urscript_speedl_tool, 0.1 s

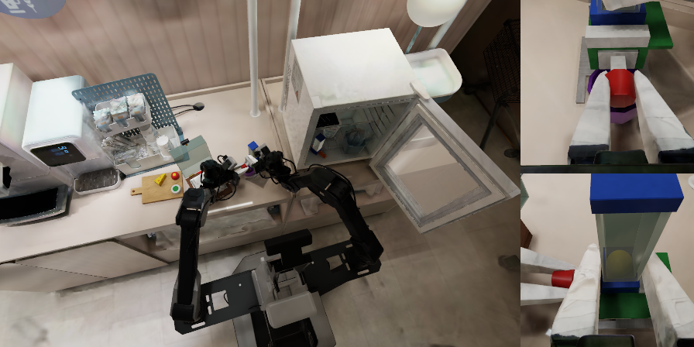R -28 1016 578, -57 41 71, 78 0 62, 30. L -73 1068 544, 73 34 59, 63 0 -78, 22. Camera 1136, 0 90 43, 100 0 0

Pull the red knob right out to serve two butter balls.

speedl(in_tool([0.000, -0.005, -0.001, 0.00, 0.00, 0.00]), a=5) # right
rq_move(223) # right
speedl(in_tool([-0.009, -0.001, -0.006, 0.00, 0.00, 0.00]), a=5) # left
rq_move(241) # left
